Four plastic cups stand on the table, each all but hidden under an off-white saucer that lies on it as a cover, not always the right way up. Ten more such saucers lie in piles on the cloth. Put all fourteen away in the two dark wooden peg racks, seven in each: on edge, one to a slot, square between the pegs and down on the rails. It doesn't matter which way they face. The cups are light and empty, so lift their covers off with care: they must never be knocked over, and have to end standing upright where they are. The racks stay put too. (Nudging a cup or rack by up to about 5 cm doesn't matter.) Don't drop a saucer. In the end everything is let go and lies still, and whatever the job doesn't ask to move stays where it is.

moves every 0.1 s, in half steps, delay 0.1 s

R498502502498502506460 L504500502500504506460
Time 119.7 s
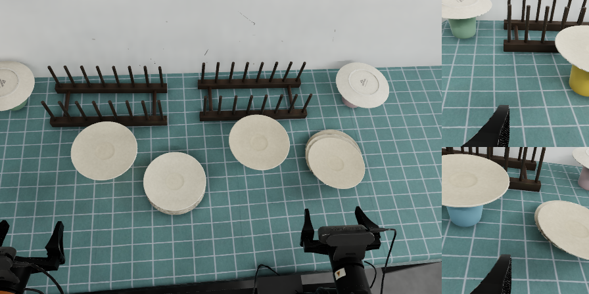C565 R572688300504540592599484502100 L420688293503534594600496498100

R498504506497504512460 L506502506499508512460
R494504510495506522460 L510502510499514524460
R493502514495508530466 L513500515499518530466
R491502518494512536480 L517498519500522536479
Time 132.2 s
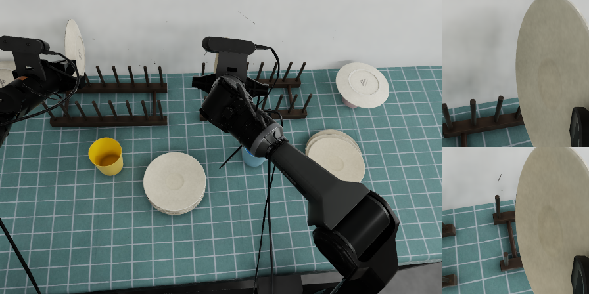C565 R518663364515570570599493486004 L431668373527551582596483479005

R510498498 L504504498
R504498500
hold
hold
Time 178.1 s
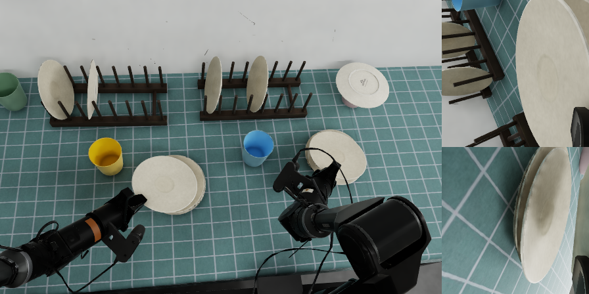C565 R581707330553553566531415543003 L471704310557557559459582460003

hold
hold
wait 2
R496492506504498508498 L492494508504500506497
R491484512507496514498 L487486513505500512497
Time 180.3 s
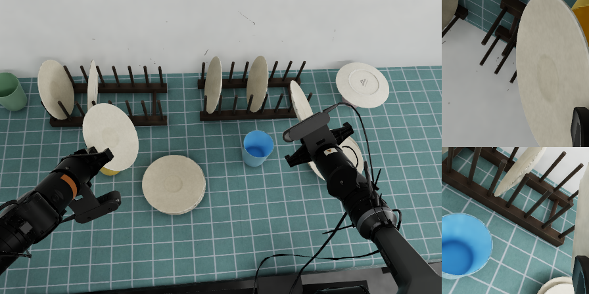C565 R558677347489560580585463539003 L446678327508566575412539474003

R451454530485498527498 L452482506500496536497
R445456532483498527498 L450484506500496536497
R442456533483498529498 L448484506500496536497
R461474520485498519498 L460490502499496528497
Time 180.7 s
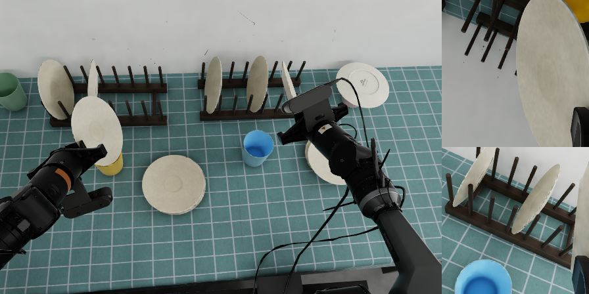C565 R551668352481561577589478540003 L441675328499565576407528475003

R459476522485500517498 L460494502497496530497
R449474530481502521498 L454494502497494532497
R440466539481502525498 L450494504496494536497
R459478526485500517498 L460500502495496530497
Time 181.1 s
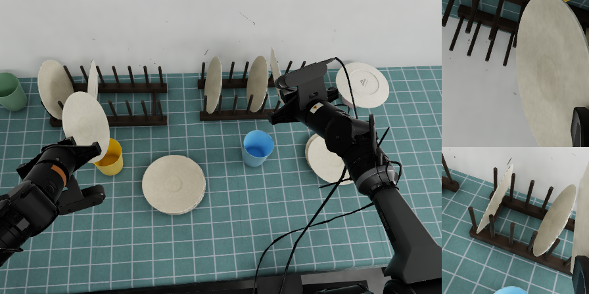C565 R542662359473563573592494539003 L436672329490564576405515474003

R459492530483502515498 L460504502495496530497
R452500542479504517498 L456504502493496532497
R442500551477506521498 L450504504492494536497
R442504553477508519498 L450510504492494538497
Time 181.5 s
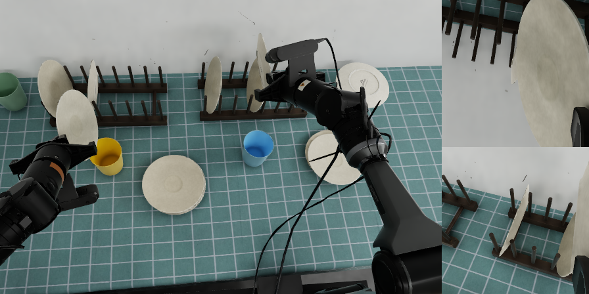C565 R536659365469566569593505537003 L433672330484564575403506475003

R448508550477508517498 L452514502492494536497
R456512542479506513498 L456514500491494532497
R467512533483506511498 L458514498491494528497
R477510521488502505498 L464514496491494524497
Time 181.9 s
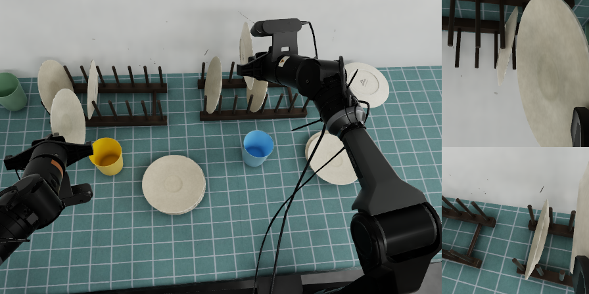C565 R527660374465569564593519531003 L429673331476563574403493475003

R481508515490502504498 L466514497493494522497
R483508513490502504498 L468514497493494522497
R485506511492502504498 L468514495493494520497
R488508509492502502498 L468516495491494520497
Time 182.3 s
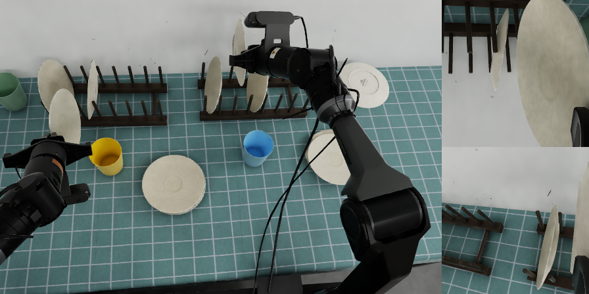C565 R523661378464570562593524527003 L428674332473562574404488476003

R488506507492500502498 L468516493491494520497
R488506507492500502498 L468516493491494520497
R490506508494500502498 L468516493493494520497
R492506506 L468514493493494518497
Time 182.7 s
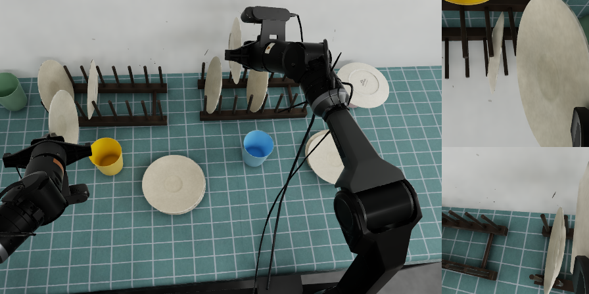C565 R522662380464571560593527525003 L427675332472562573404485476003

R494504502 L470512493493494516497
R498504498 L472510493493492516497
R500502496 L474510493493494514497
R500502496 L474508493495494514497
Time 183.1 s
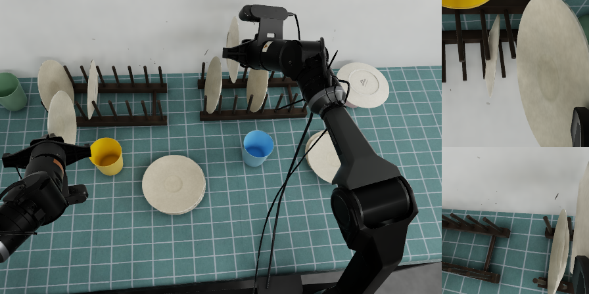C565 R521662381463571560593528524003 L426675332470562572405483476003

R500502496 L476506493495494514497
R500502496 L480506493495494512497
L486504495496496508497
L494502498
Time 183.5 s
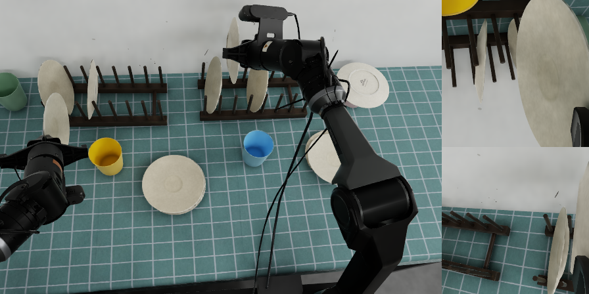C565 R521662381463572559593527525003 L423676331465562570406477473003

hold
hold
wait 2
L495508516
R500498500 L493516532
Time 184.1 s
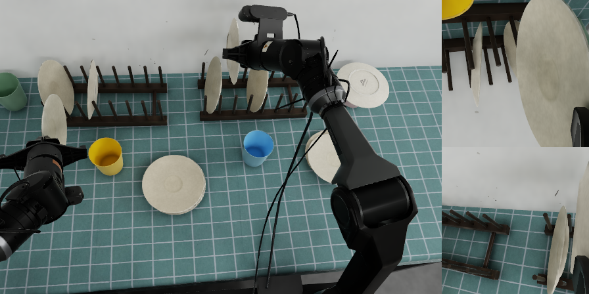C565 R521662381463572559593527525003 L423676331464562570407476473003

R498512502496500500498 L494520548
R496526504492500498498 L499516560506502496497
R496542506490500498498 L505510568506504494497
R496550504488500497498 L507508570506502492497
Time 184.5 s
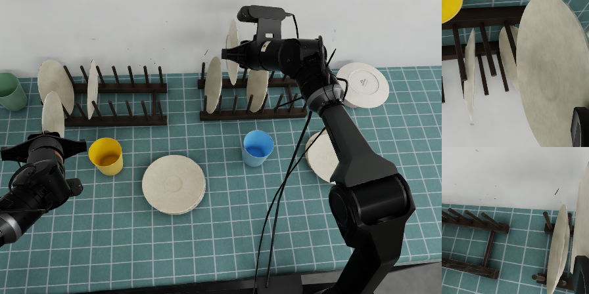C565 R520664381464573558593527525003 L420681337462563568407474473003

R498552504490502498498 L509506574506502492497
R498554502492502496498 L511506577506502492497
R498558502492502496498 L509510578506502492497
R500562504494502496498 L507514578504502490497
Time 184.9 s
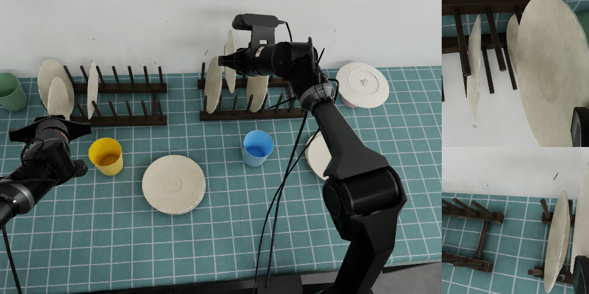C565 R520674381466578553594525524003 L420684350464563569407475473003

R502564506494502498498 L503520578504502490497
R504564506494502498498 L503522574504502492497
R504544506 L506514552504502492497
R502538504496502498498 L504514544506502494497
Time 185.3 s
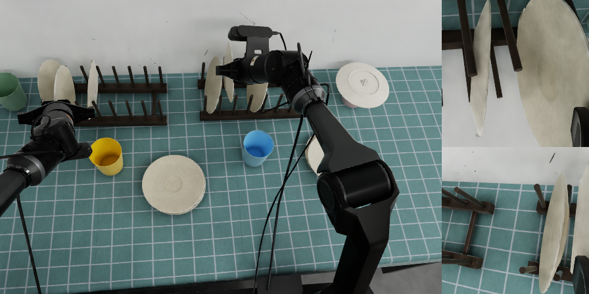C565 R520682382468580550594524523003 L420689360465564568406477473003

R500534504 L504514540506502492497
R502534504 L502514542506500492497
R502532502498502500498 L504510534504500494497
R502528502 L505506526506500494497
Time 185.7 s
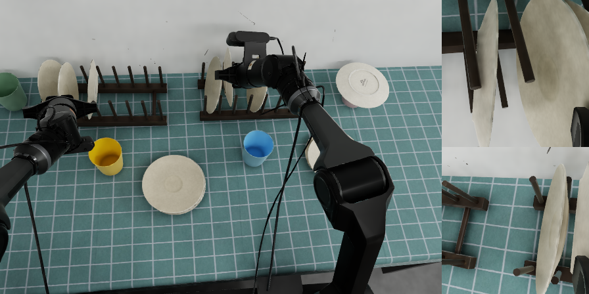C565 R520688383469581549595523522003 L419694366465564569406478473003

R500522502 L505504522506500494497
R500520500498502500498 L503504520506500494497
R500520500 L503506518504500494497
R500520500 L503506516504500494497
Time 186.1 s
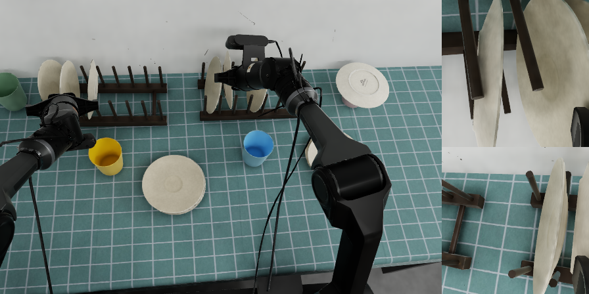C565 R520691383469582548595523522003 L419696369466563569406478473003

R500520500 L501508514502500494497
R500518500498502500498 L503508512502500494497
R500514500 L504504508502500494497
R500510498 L504502504502500494497
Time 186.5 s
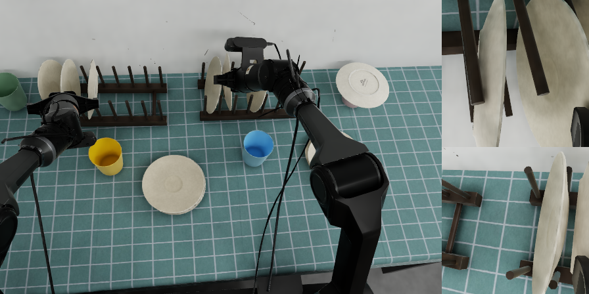C565 R520693383469582548595523521003 L419697371466563570406479473003

R500504498 L504502504
R502502500 L504502502
L506500502
L504500502
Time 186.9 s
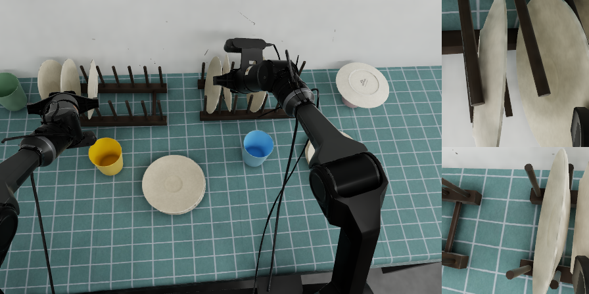C565 R520693383469582548595523521003 L419698371466563570406479473003

L504500502
L504500502
L504500500
L504500500
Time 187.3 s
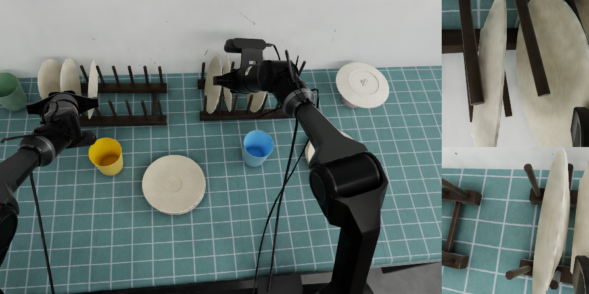C565 R520693383469582548595523521003 L419698371467563570406480473003

L504500500
hold
R500500500500500500516 L502500500500500500514
R500498500500500500516 L500500500500500500513
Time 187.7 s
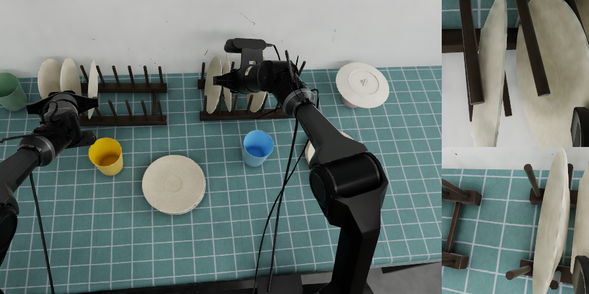C565 R520693383469582548595523521007 L419698371467563570406481473006

R500498500500500500511 L498500500500500500511
L496502498
R500502496 L496502498
R500502496 L496502498
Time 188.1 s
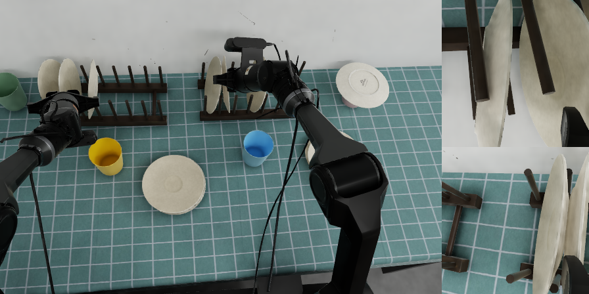C565 R520693383469582549595523521018 L419697372468563571405482473016

R500502496 L496502498
R500502496 L498502498
R507484484 L502494490
R513468475 L507486480
R532468457498510502500 L519476467500500498500
R552482448500524504500 L534470457498498494500
R568508449500536506510 L552476456497496486521
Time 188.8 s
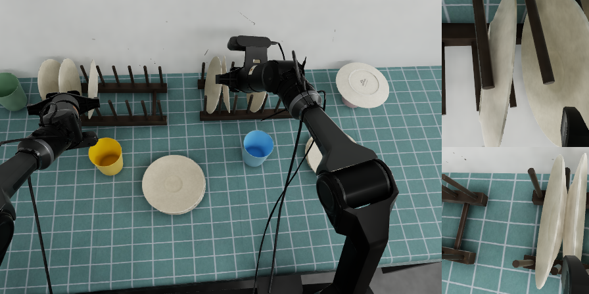C565 R522687377470581550595525517018 L422694368469563571405484473017

R576522457506544506510 L564482457495496480521
R555520474506532504505 L547492468497496484511
R555524476506530506500 L553504476495496482540
R559526473508532508500 L563510483493496478540
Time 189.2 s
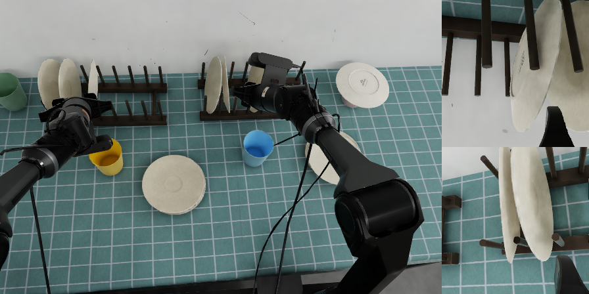C565 R532690370478579557596527498027 L432691364475567570404494472052

R555526474506530508500 L561510485493496478527
R557528472506530510500 L567510489493494476507
R563530469507530512500 L570516493493494476500
R561530471507528512500 L564518495493494478500
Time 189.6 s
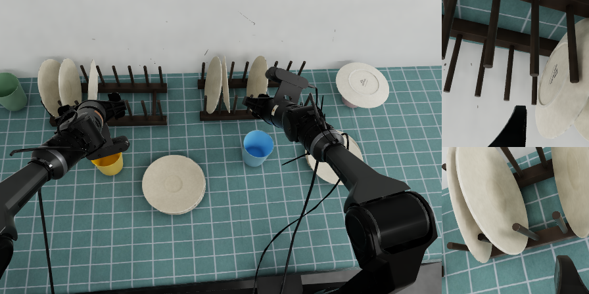C565 R541694365485576563593533482027 L443692362483571568405508469078

R564530467507526514500 L566520495491494476500
R566530463507526516500 L568520495491494476500
R564530463505526516500 L568520495491494476500
R566530459505526518500 L570520493491494476500
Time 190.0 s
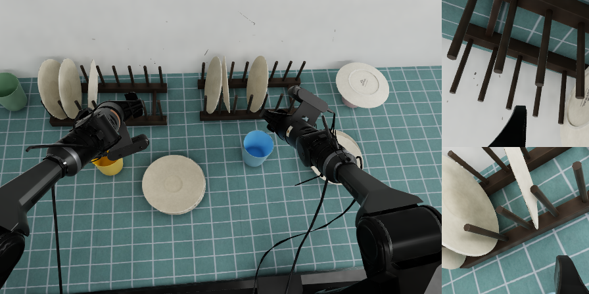C565 R551699358489573567586541470027 L454695362492575565408520466078

R566530457505526522500 L570522493491494474500
R564528455505524522500 L568522493491494474500
R562526453503522522500 L570522491489494473500
R562526449503522522500 L576522493491496472500
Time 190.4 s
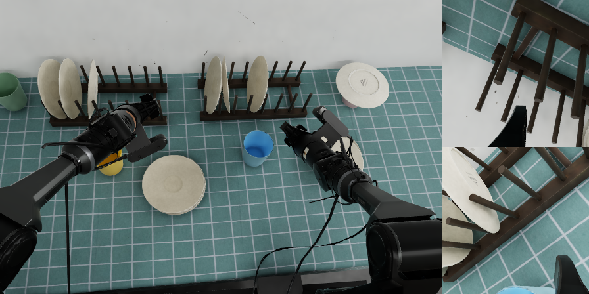C565 R561703352491571570576550459027 L463697361498579562412528462078

R558524451503522522500 L576520493491496472500
R556524446501522524500 L578520493491496472500
R557522444501522526500 L580520494491494470500
R550522446501520524500 L576516493493496472500
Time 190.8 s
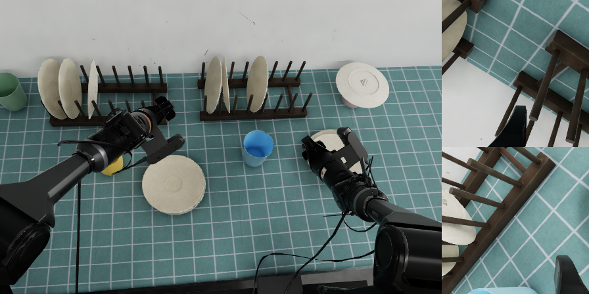C565 R572707342492568573560562449027 L475701360509582557419540457078

R549522444501520524500 L578518493491494472500
R549520440501522526500 L584518492491494470500
R540516448499518524500 L574516493491494472500
R541520444499520526500 L581518490491494470500
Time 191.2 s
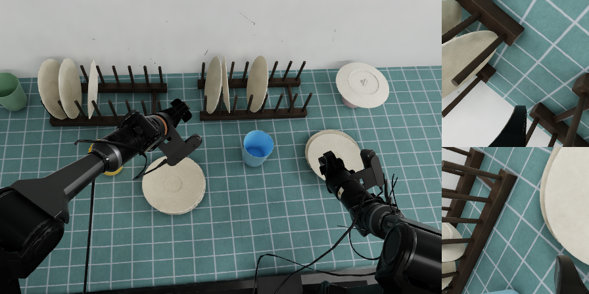C565 R581709334493566574543569442027 L487704359519582554427549452078

R543522442499522528500 L582518492491494470500
R532522449497518524500 L572514491493494474500
R526526455495516524500 L566512491493496476500
R522528459495514522500 L560510493493496478500
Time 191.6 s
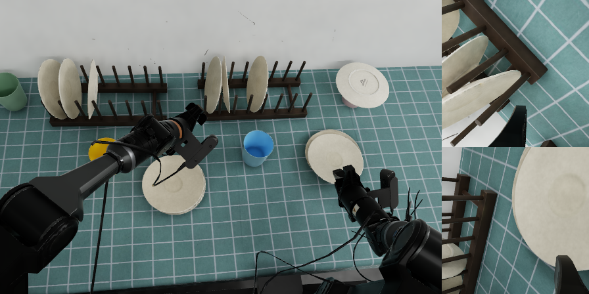C565 R588711327494565576527574439027 L497707357528581551436555447078

R520528461495514522500 L556508494495496478500
R516526465495510520500 L550506494495496482500
R507520474495506514500 L536504496499498488500
R503518478497506512500 L530502497498498490500
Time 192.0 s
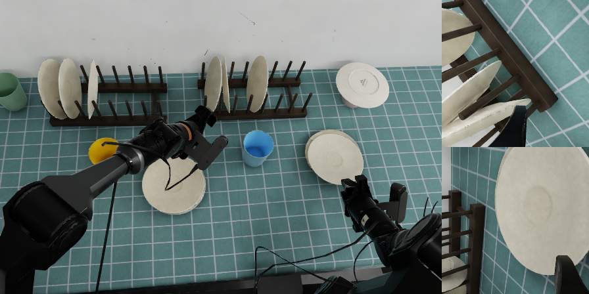C565 R592713322494565576517575436027 L504709356534580549442559444078

R501518480497506512500 L528502497498498490500
R501518480497506512500 L530502497499498488500
R501516482496504510500 L530502497499498488500
R499516482496504510500 L528500497498498490500
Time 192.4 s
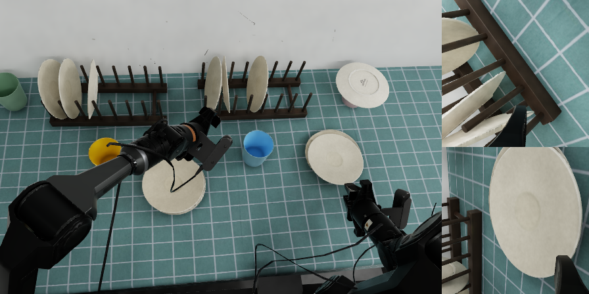C565 R594714320494565576511576436027 L507710356537580548445560442078

R501518482495504512500 L528500497498498490500
R499516484498502510500 L524500499498498492500
R494512490498502508500 L518498499500498494500
R492508494 L512498499
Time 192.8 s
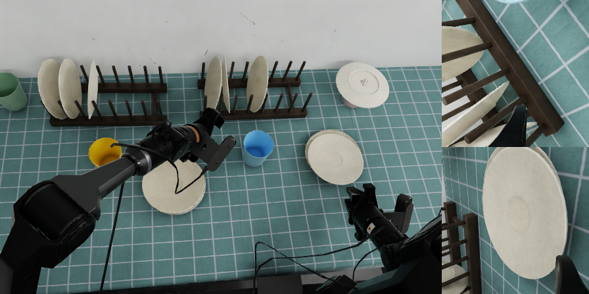C565 R595715318494565575507576435027 L509711356538579548447561441078

R492508494 L510498498
R492508494 L510498500
R492508494 L508498498
R492508494 L506498498
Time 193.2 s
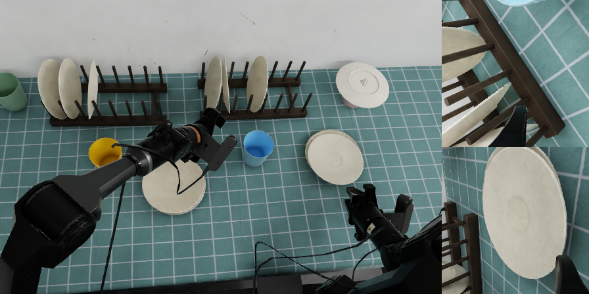C565 R594715318493566575507576435027 L510710356539579548448562441078

R494506496 L504500500
R498504498
hold
hold
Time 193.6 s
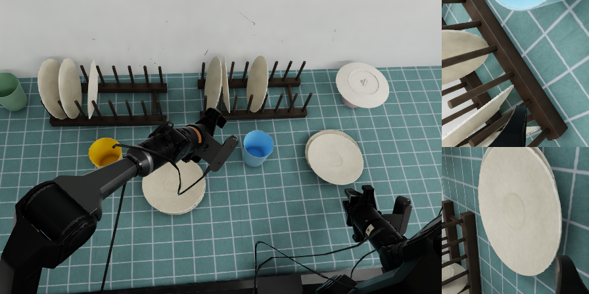C565 R594716318493566575505575434027 L511710356539578549449562441078

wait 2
R500500500 L502518500
R498500500 L502534502
L500546500
L498550498
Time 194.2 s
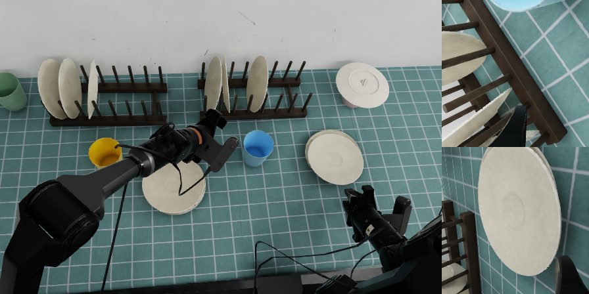C565 R594716317493566575506575434027 L511714356540578549449563441078

L490542490
L485532483
L479518479
L477506477
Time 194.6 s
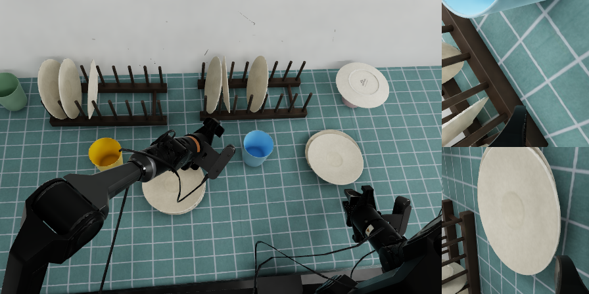C565 R593716317492566575506575434027 L510720354540578548449563441078

L473500473498500500500
L471502471
L469506471496500504500
L467512469494500506500
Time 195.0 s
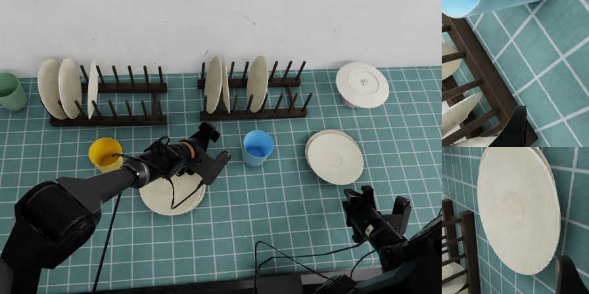C565 R593716317492566575506575434027 L507719350541577549449564442078

L467512469494500506500
L465516466494500506500
R498506508504500502500 L464514464494500506500
R495512514510500504500 L464510464494498506500
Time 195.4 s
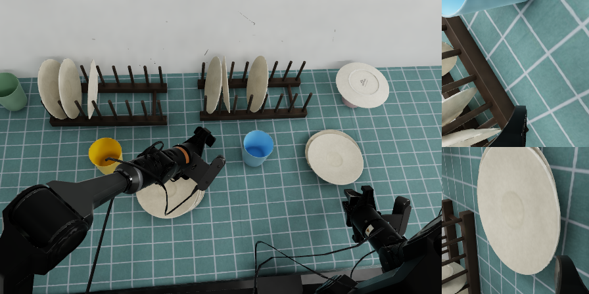C565 R593716318492566575505575435027 L504718347541577549449564443078

R497516522514500505500 L465504466492498506500
R501518526516500503500 L467498471492498506500
R505516530512502499500 L469494471494500506500
R508514534510502496500 L469490471494500506500
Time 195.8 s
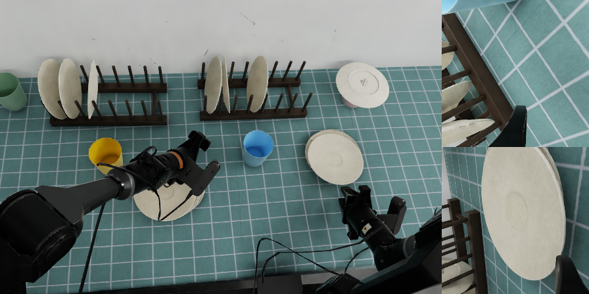C565 R592720321490560579503580440027 L501716343541577549449564442078

R510508538508502496500 L467486469494500506500
R512502539506502496500 L471482473494498506500
R511498530 L475488479494498504500
R507498522 L479486483
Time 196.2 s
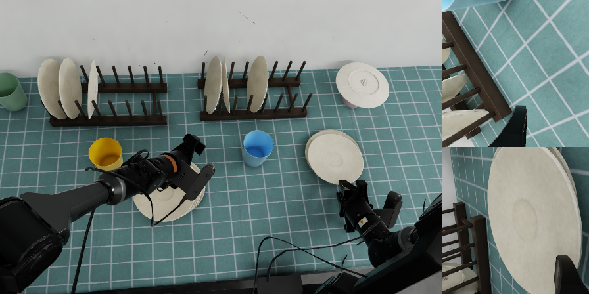C565 R593721326492558581504581442027 L498713340540578548449562441078

R505498516 L483488485
R505498514 L483488485
R505498514 L483488485
R505498512 L483488485
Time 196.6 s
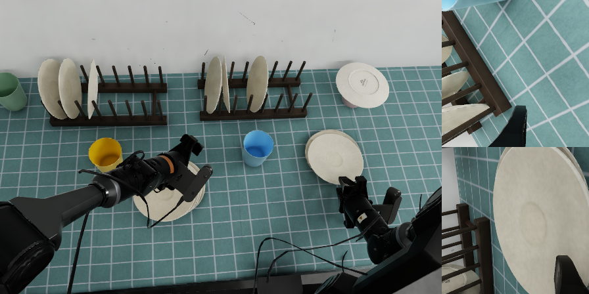C565 R593721328492557582504582443027 L497710338540578548448562441078

R505500512 L483488485
R508500508 L484492489
R508500506 L488498491
R508500504 L490500494
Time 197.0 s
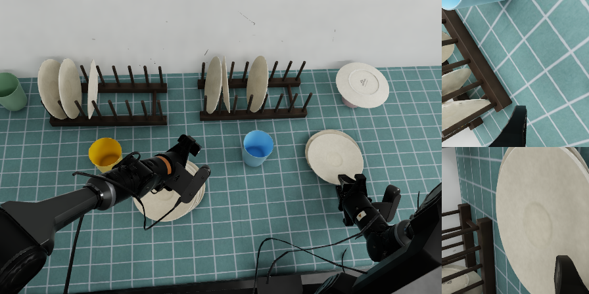C565 R593720329492557582504582443027 L496708337540578548448562441078

R506500504 L490502494
R506500504 L490502494
R508500504 L490502494
R506500502 L492502496
R504498502 L494500498
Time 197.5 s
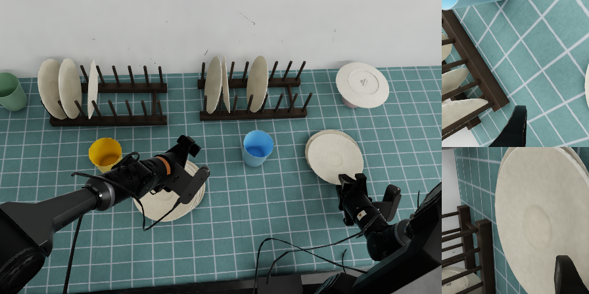C565 R593721329492558581503582442027 L495709336539579547448561441078

hold
hold
hold
hold
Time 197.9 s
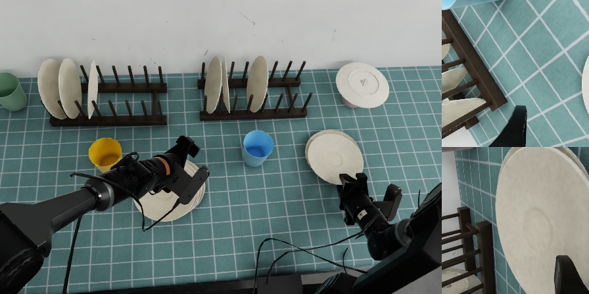C565 R594721329493558581503582442027 L495708336539579547448561440078

R500500500500500500473 L487500487504502500460
R500498500500500500473 L475500475508502498460
R500498500500500500487 L458500462514504495463
L450496458520506491483
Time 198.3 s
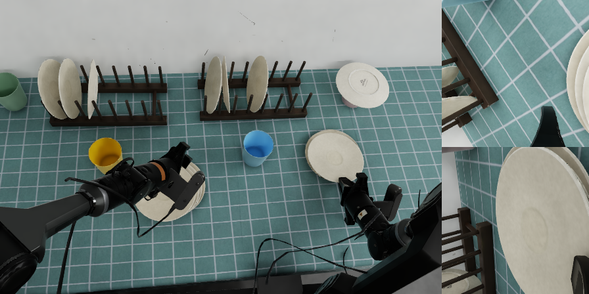C565 R594720329493558581503582442004 L491709331539579548447562441033

L459492468518506491494
R500490500 L457490466517508489500
R500480498 L454488462517510487500
R498476498 L450490456517512487500
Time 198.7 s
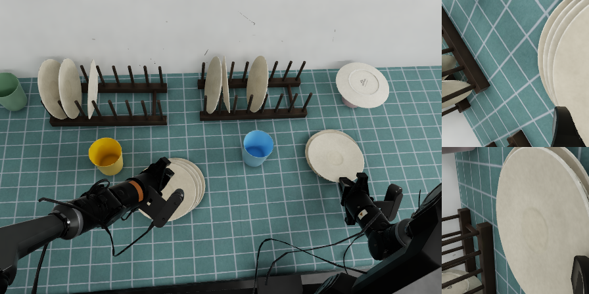C565 R594719329494558581503581442004 L481709324543573553448568448028

R496468498 L450492452515514487500
R494464496 L450494450513514485500
R496462494 L454494450513514485500
R496462494 L460502450509514486500
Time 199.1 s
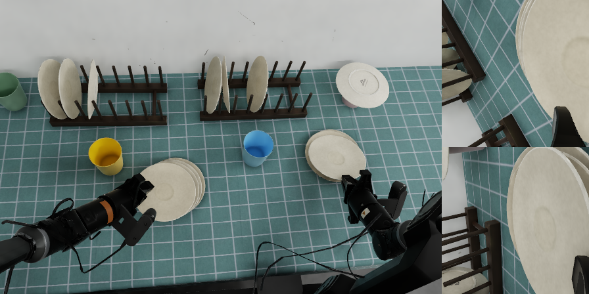C565 R594714329493558581504581442003 L470709315551567554449574456028

R496464496 L466506454507514488500
R498466498 L474506461504512490500
R498470500 L481504467504512490500
R500476502 L491502476502508492500
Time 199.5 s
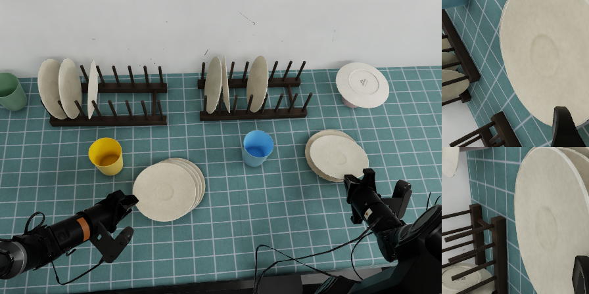C565 R593711328493559580504580441003 L464711309555564553451577459028

R502480504506500500498 L495502480502508494500
R502486504506500500498 L495504482502508496500
R504488506506500500498 L495504482502508496500
R502488506506500500498 L499504482500508496500
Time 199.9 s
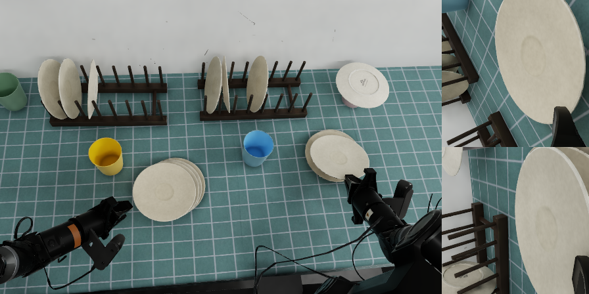C565 R593709327493560580504580441003 L461711306558562553451578461028

R502488506506500500498 L499506482500508496500
R502488506506500500498 L499508482498508496500
R500490506 L499508482498506496500
R500492506 L503506486498506496500
